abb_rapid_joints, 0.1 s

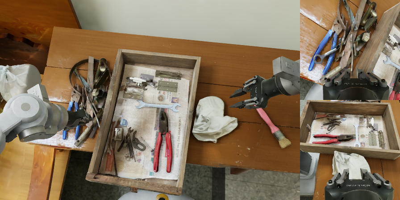R joints -122 -39 65 105 61 -12 -46, 415 -156 175, -1 51 -86, 100 1 -1, 30. L joints -25 8 88 -127 -149 21 -45, 331 295 81, 29 -25 -92, 44 -82 36, 17. Camera 89 61 951, 36 4 -93, 12 -99 0
T_ROB_R: MoveAbsJ [-121.5,-39.5,65.3,104.6,60.7,-12.1,-45.9], vmax, fine, tool0;
T_ROB_R: g_MoveTo 29.6;
T_ROB_L: MoveAbsJ [-24.8,8.0,87.6,-126.7,-148.5,21.2,-44.7], vmax, fine, tool0;
T_ROB_L: g_MoveTo 17.5;

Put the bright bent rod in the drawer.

T_ROB_R: g_MoveTo 29.8;
T_ROB_L: MoveAbsJ [-24.3,7.2,88.4,-125.9,-148.2,20.4,-43.8], vmax, fine, tool0;
T_ROB_L: g_MoveTo 16.8;
